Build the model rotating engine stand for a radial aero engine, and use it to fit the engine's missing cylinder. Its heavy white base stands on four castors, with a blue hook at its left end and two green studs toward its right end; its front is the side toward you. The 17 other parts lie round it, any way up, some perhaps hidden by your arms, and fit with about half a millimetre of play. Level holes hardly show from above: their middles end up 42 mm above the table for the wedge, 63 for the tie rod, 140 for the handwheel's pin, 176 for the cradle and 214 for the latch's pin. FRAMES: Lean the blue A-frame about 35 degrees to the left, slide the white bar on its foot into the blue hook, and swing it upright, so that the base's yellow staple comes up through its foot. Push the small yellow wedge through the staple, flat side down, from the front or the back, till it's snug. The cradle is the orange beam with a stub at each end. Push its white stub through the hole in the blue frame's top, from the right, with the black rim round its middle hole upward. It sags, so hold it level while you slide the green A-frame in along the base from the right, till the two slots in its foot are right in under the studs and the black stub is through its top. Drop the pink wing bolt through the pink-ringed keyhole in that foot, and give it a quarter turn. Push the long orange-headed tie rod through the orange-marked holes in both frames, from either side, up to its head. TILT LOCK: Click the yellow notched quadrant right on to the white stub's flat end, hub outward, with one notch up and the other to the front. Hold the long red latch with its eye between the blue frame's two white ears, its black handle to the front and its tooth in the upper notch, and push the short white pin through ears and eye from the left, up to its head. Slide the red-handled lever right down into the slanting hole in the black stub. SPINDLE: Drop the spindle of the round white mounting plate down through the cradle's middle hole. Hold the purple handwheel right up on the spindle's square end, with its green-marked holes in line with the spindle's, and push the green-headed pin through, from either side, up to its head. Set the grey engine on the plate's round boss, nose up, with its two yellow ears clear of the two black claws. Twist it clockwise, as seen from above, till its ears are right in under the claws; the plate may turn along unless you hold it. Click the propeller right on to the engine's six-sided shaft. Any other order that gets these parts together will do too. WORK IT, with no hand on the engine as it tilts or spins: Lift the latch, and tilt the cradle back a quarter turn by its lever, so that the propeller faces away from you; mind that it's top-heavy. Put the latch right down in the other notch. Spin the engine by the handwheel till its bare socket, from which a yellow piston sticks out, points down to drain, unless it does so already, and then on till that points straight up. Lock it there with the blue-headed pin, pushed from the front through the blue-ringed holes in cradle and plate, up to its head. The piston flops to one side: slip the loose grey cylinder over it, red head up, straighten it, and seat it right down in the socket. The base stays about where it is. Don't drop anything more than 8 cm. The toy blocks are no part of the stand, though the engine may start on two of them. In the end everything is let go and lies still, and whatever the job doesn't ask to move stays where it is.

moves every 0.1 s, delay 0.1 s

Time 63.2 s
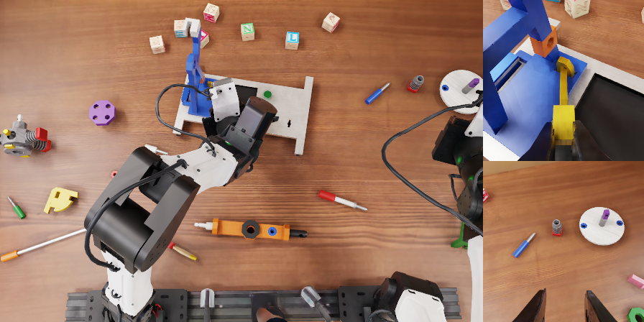C573 R596664321521562576596500473027 L486709350472555579595503531013

L496499501498511497490
L496499501498511497490
L496499501498512497490
L495500502499512497490
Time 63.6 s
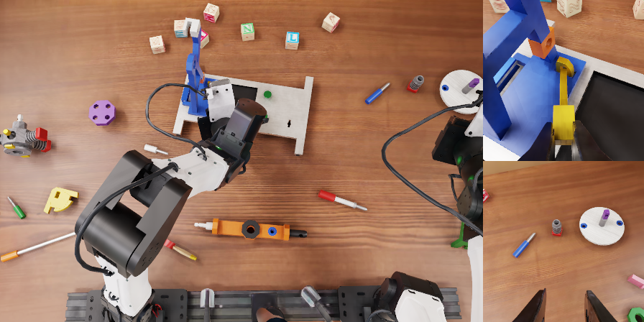C573 R596664321521562576596500473027 L485709349479555581597503523013

L495500502499512497490
L495500502499512497490
L496500503498512497490
L496500503498513498490
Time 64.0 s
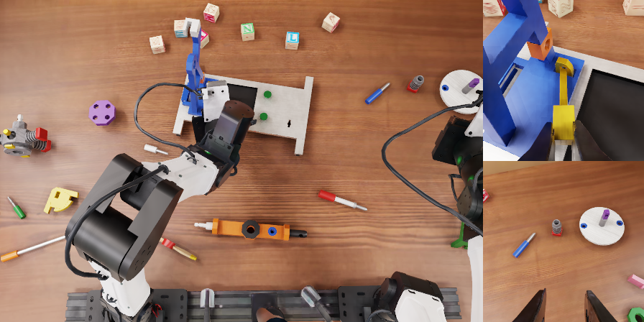C573 R596664321521562576596500473027 L484709349487556582599503514013

L496500503499513497490
L496501503499513497490
L497501503499512497490
L497501503499511498490
